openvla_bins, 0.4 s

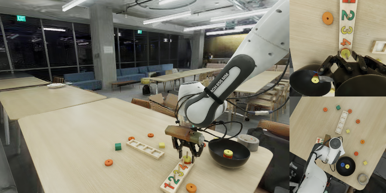R 188 277 720, 3 97 25, -81 -12 57, 52. Camera 485, -2 -97 -26

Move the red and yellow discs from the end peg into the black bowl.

128 129 129 127 128 127 52
